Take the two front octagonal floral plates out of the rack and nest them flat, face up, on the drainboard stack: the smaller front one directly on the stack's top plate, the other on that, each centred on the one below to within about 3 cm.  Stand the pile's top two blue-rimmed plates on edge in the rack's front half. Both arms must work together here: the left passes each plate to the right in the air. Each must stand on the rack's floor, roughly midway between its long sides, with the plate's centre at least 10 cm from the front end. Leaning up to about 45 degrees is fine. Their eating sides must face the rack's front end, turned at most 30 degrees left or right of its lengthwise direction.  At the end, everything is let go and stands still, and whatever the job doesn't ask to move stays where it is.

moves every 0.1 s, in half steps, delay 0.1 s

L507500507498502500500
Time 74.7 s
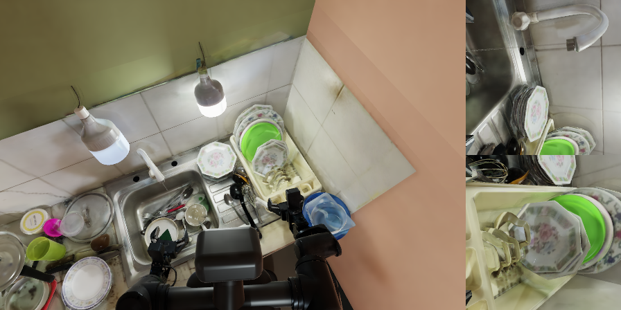C562 R546760339485558580598498519107e566755228 L434760310511527596599498490107e421718176

L516500513498504500500
L533494531498510498493e441530533
L547494544495514495493e425546549
L557488552494520497488
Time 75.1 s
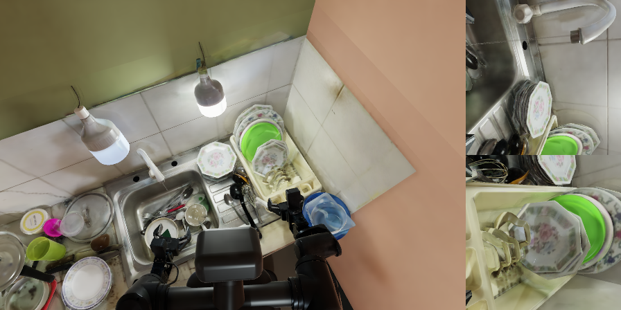C562 R546760339485558580598498519107e566755228 L438762313515531594599496486104e416722180

L559486554497518495492
L556486556497518495490
L556488556495518495493e478572583
L556484558497518495490e482570592
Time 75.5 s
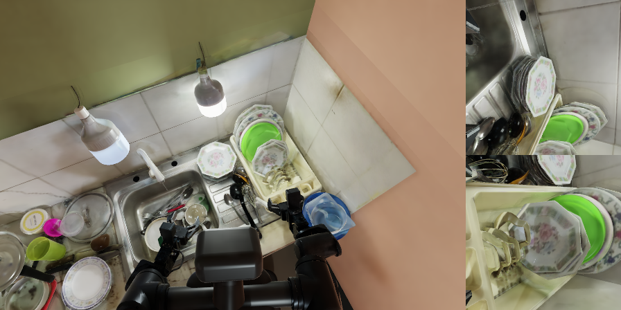C562 R546760339485558580598498519107e566755228 L449762322528536589596491474091e409735193

L556484558499518496493
L556488558497518495490
L556488558495518495493
L554486559495516495490
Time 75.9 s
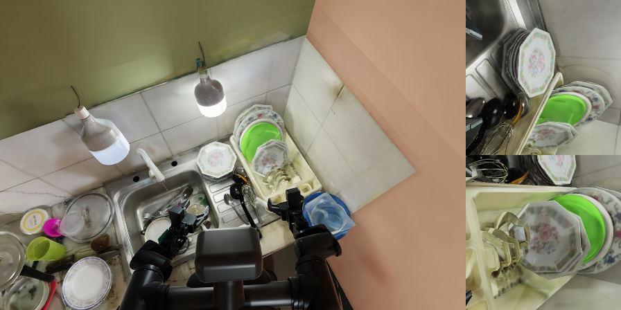C562 R546760339485558580598498519107e566755228 L461761332540539583592487462080e408747211

L554486557497516495493
L556488558497518495490
L556490556495518495493
L556488558495516495490
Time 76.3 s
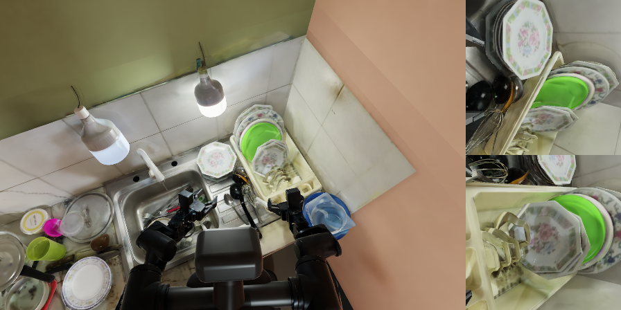C562 R546760339485558580598498519107e566755228 L470761341550542576587482453071e411755228

L556488556495516495493e510508606
L556490556493518497490e506498603
L552494557494518499493
L554488555495518495490
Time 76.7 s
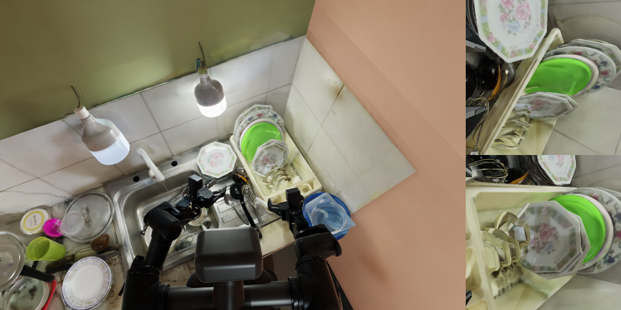C562 R546760339485558580598498519107e566755228 L483760353561544566579476443058e414757250

L557492552493518495493
L555492553493516497490
L557492554493516497493e507470589
L555498553495518495490e502464586
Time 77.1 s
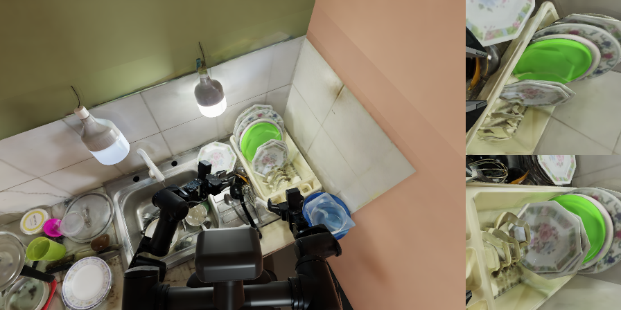C562 R546760339485558580598498519107e566755228 L494760363570546555570469436047e419754267

L546506556494516497493
L543514549494514499490
L539510542496512499493
L530512534496510499500e501468549
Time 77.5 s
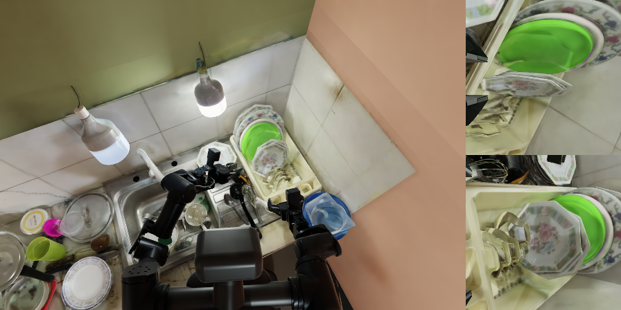C562 R546760339485558580598498519107e566755228 L503762372577546545562464430036e420748281

L516506521498506500500e492476531
L509508518498504500494
L513508517498504498494
L515508515498504500500
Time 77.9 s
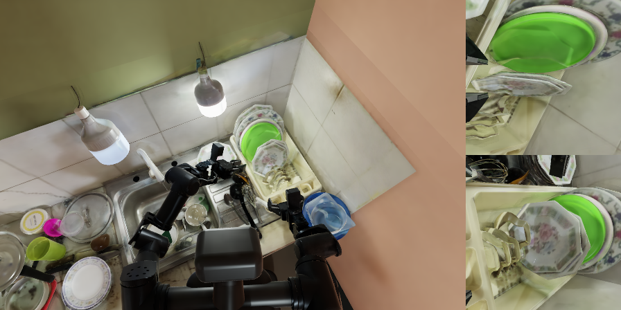C562 R546760339485558580598498519107e566755228 L507764377579546540558462428030e421744288

L514506513498504500500e495480524
L512502512500504500500e493478523
L504508513500504502500
L508504512
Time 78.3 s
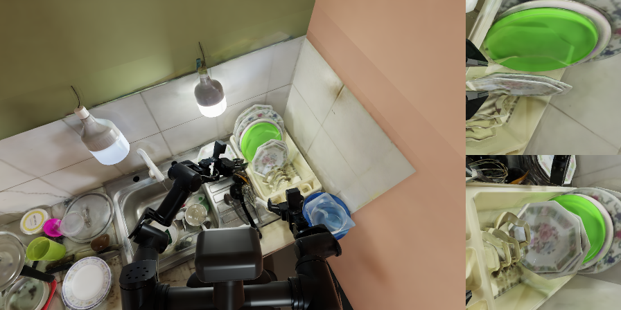C562 R546760339485558580598498519107e566755228 L509765379581546538556461427028e421741291

L509504514498504500500
L509502508
L503500505
Le491494504
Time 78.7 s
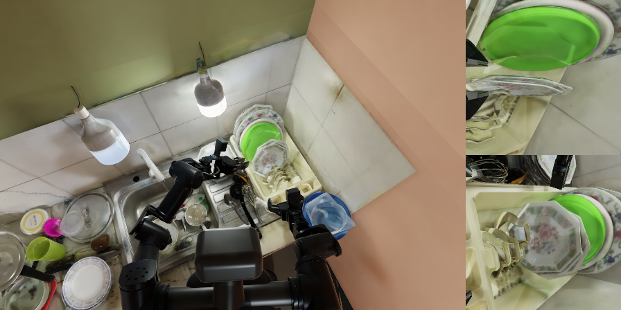C562 R546760339485558580598498519107e566755228 L511766381582546535554460426028e422739294

Le491494504
L497500504
hold
hold
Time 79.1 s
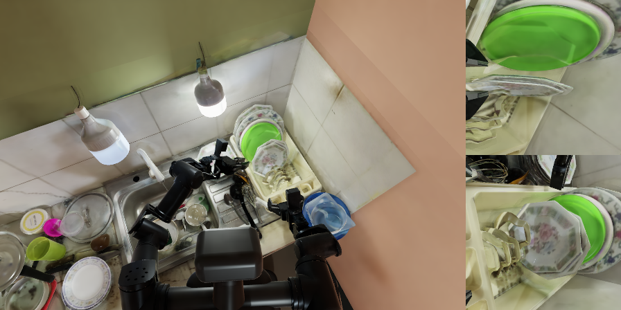C562 R546760339485558580598498519107e566755228 L511766381582546535554460426028e421738294

hold
hold
hold
hold
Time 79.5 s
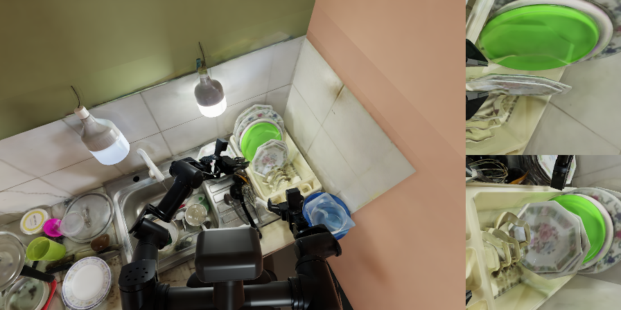C562 R546760339485558580598498519107e566755228 L511766381582546535554460426028e422738294

hold
L508504502502498500500
L514506503
L524510503502498498493
L526514503502498498493
L524514501500498498495
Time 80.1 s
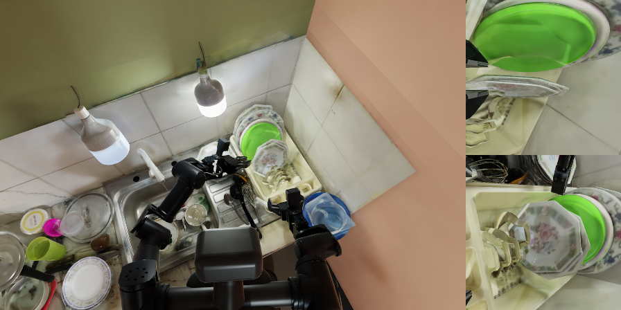C562 R546760339485558580598498519107e566755228 L514766382581545538555461426024e423738295

L515510499e497494506
L512508500e492490509
L507510505
L511506506
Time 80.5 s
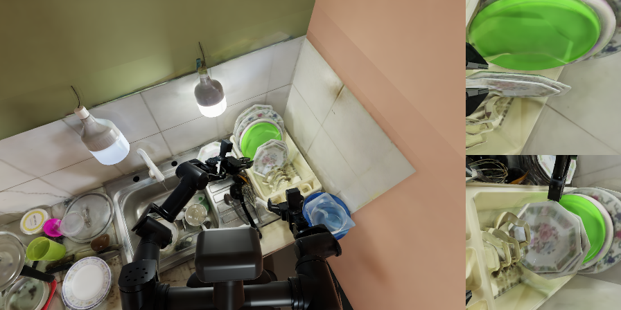C562 R546760339485558580598498519107e566755228 L517768383581544538556461427022e424738295

L511504504
L512502502
L510504502
L506502501500500500478e494490509
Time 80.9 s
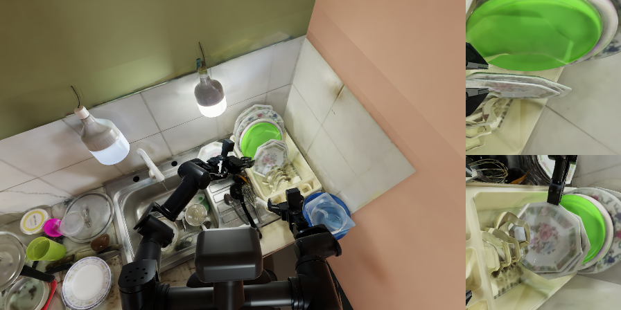C562 R546760339485558580598498519107e566755228 L518769384581544538556461427022e426737296

L504500501500500500478e490490508
L498502502502500502488
hold
hold
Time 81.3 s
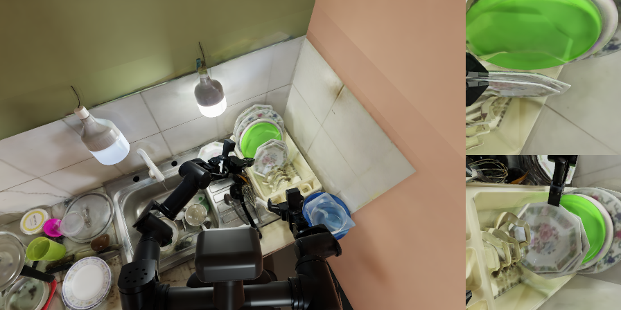C562 R546760339485558580598498519107e566755228 L519769384581544538556461427004e425736297

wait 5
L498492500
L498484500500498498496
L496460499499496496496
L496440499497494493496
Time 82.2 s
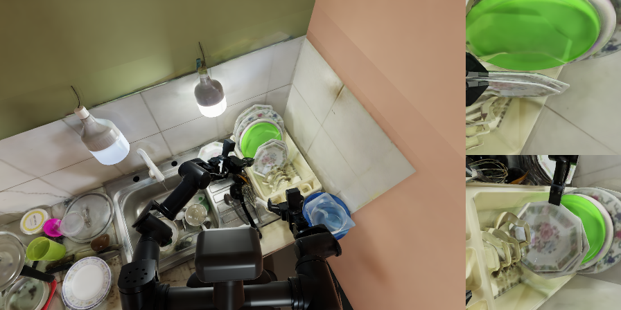C562 R546760339485558580598498519107e566755228 L519768383580545539557461428004e424736297

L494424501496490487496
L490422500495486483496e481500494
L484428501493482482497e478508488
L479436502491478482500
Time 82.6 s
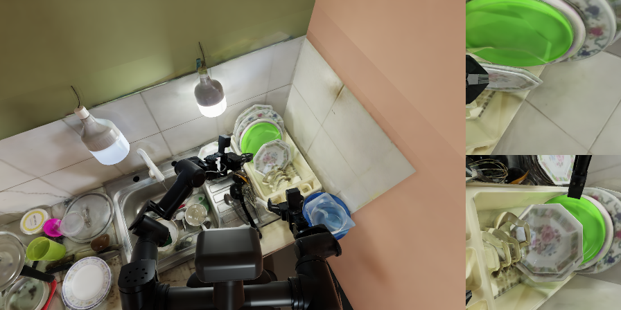C562 R546760339485558580598498519107e566755228 L517756383580540544559455433000e422736296

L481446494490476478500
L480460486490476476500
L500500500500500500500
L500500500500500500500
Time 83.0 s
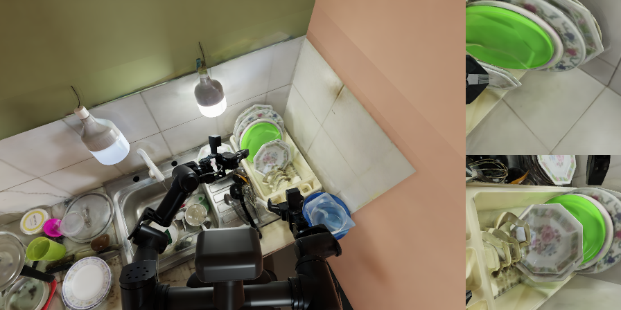C562 R546760339485558580598498519107e566755228 L512747383576534555563444447000e420741291

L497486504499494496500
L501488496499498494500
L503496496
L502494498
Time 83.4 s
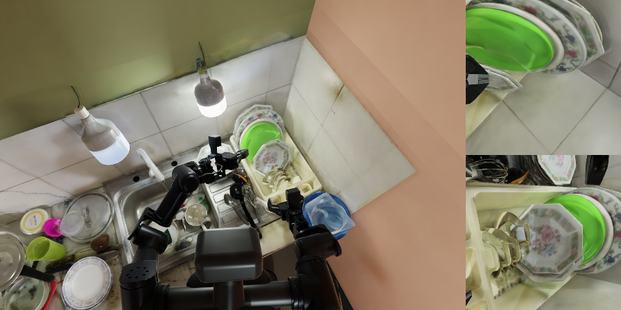C562 R546760339485558580598498519107e566755228 L512747384575534556564444448000e420742290

L504494499
L503498496500504500514
L501504496499506504506
L497514495500514512508
L497522493500520518500e477460534
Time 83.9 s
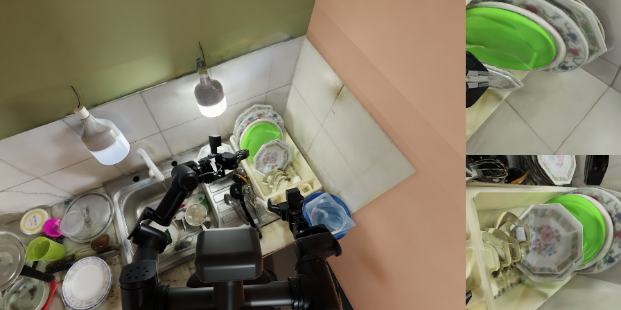C562 R546760339485558580598498519107e566755228 L512747383577536553563444446006e420740292

L495526495502524523513e476450540
L493530493502526523511
L494532497500524522516
L498532498500520520511
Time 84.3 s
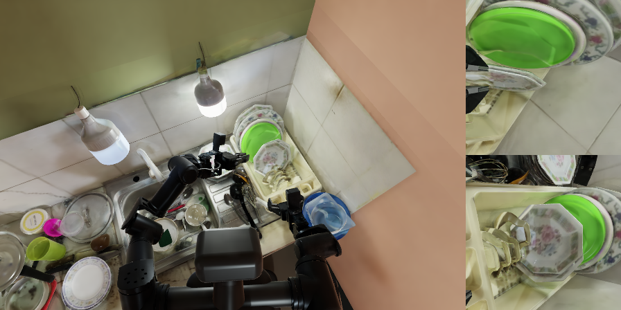C562 R546760339485558580598498519107e566755228 L511754381579547539560453435019e416732298

L500518500500512512506
L508514502499506504500
L509516504
L510516502
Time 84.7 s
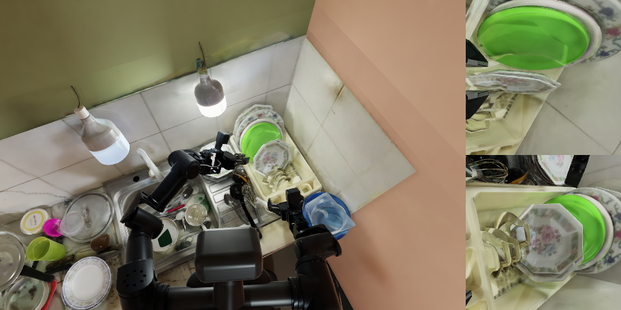C562 R546760339485558580598498519107e566755228 L511758381578553533558457431027e417728302

L510514502
L510514502
L510514500e501490506
L508514500500502502500e498490508
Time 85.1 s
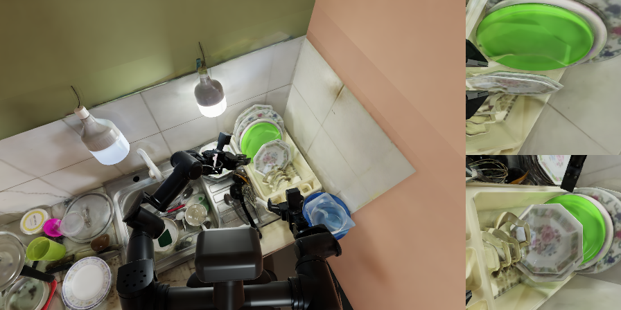C562 R546760339485558580598498519107e566755228 L513760382579552533558457431027e418728302

L502512502
hold
hold
hold
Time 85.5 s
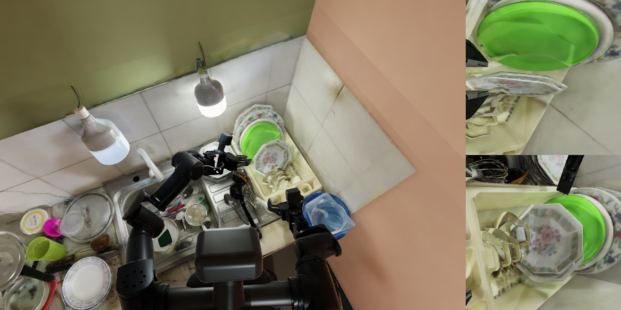C562 R546760339485558580598498519107e566755228 L513762382578553533558458431027e418727303

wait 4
L504502503
L509506506
L518512510500500498500
L522514512
L515512507
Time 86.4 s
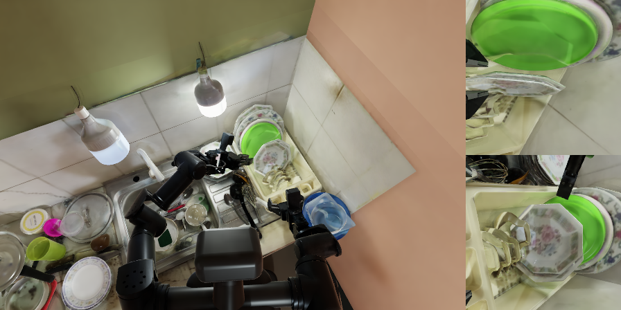C562 R546760339485558580598498519107e566755228 L516764383579552533558458430027e421727304

L513508507502500500493
L513508507502500498493
L515510505500500498495
L509508504e502488509
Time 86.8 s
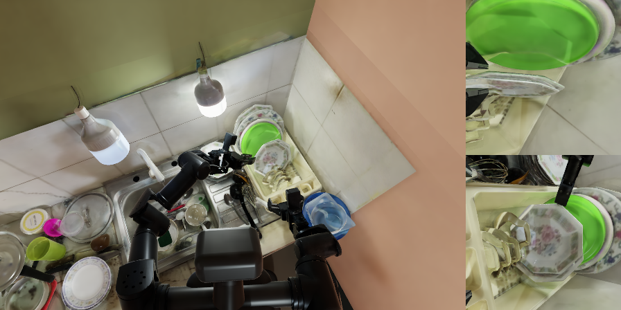C562 R546760339485558580598498519107e566755228 L519765385579552533557458430022e424727305

L508508502e502486511
L505510505
L507510505
L507506503
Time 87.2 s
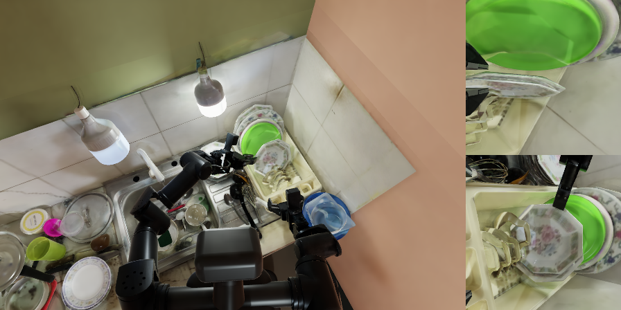C562 R546760339485558580598498519107e566755228 L521767386579552533557458430021e425725306

L506502503
L502502500500500502479
L502500500500500500479
L500500500500500500488
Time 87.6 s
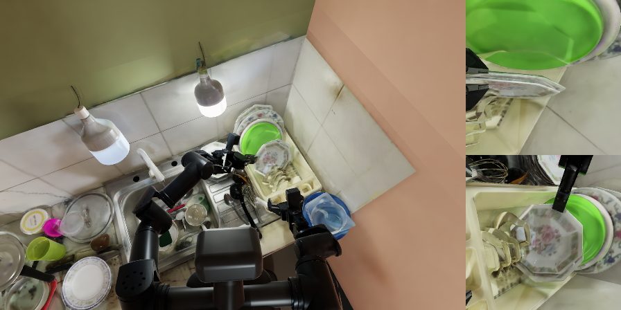C562 R546760339485558580598498519107e566755228 L522768386579552533557458430008e426725306

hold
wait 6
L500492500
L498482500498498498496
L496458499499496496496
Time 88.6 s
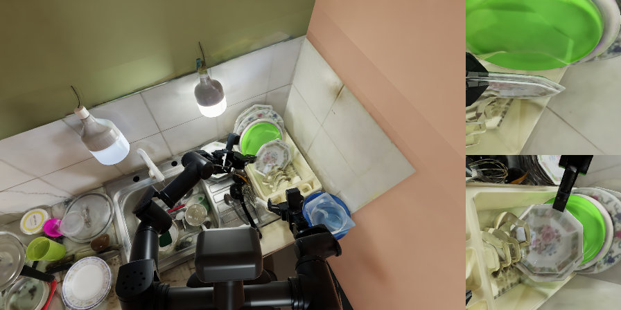C562 R546760339485558580598498519107e566755228 L522767386579552534558458430005e426725306

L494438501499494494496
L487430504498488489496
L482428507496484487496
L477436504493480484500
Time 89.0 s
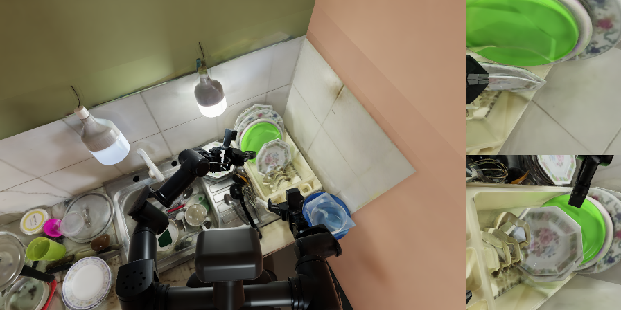C562 R546760339485558580598498519107e566755228 L520755386579549538560453435000e423725305

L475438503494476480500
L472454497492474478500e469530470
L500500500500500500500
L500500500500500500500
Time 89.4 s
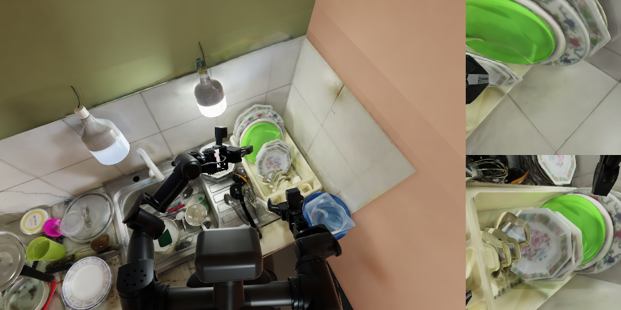C562 R546760339485558580598498519107e566755228 L516745386578541547562444445000e418729302

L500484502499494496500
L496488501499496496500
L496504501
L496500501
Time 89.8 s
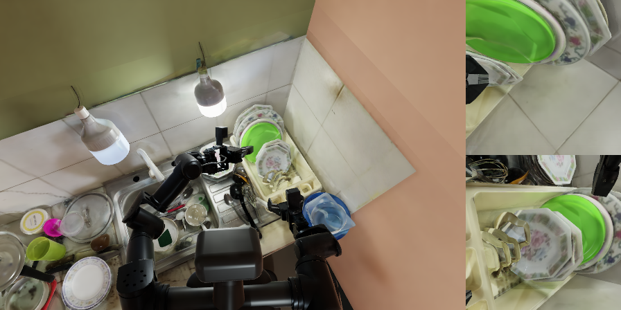C562 R546760339485558580598498519107e566755228 L517744386578541547562443446000e418729302

L498500502
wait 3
L498510498496502501514
L497520495491504502506
L496538491482508507507
L497552485475512512500
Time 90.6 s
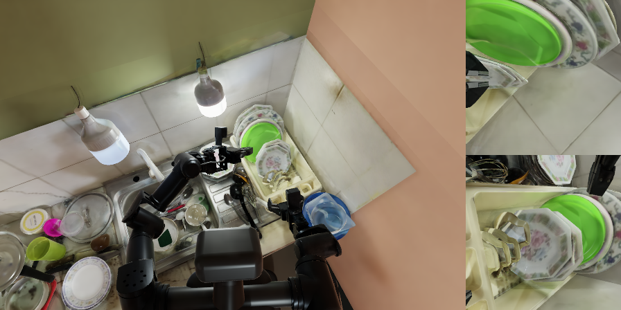C562 R546760339485558580598498519107e566755228 L516747385578545543562441448006e419728303

L497562483471514513512
L497558485473512513510
L498538491482508509507
L501528494489506506506
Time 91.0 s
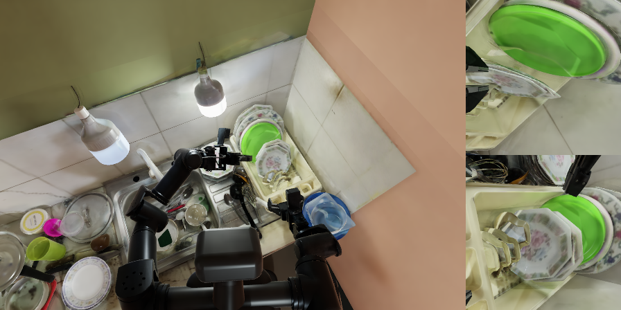C562 R546760339485558580598498519107e566755228 L515759382577557527563437454016e423723307

L501532494491504504505
L501534494491504504500e510480512
L501524496493504505500e506478511
L500520502
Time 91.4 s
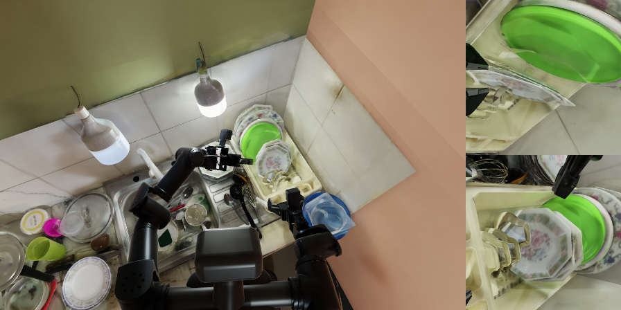C562 R546760339485558580598498519107e566755228 L515765380577561520563435457021e425720309

L504516503
L504518499
L504516499
L504518499
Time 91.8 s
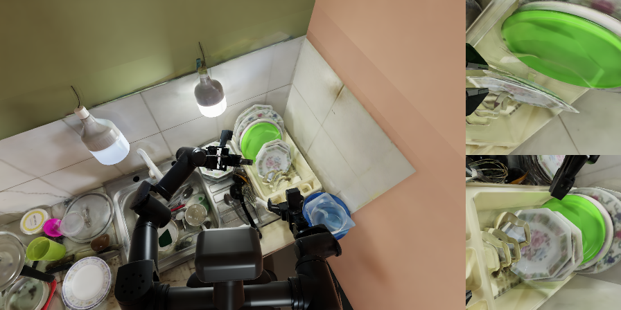C562 R546760339485558580598498519107e566755228 L515767381576562520563436456021e427719310

L505520497
L503514496
L503508496e497492504
L502504498e495492503
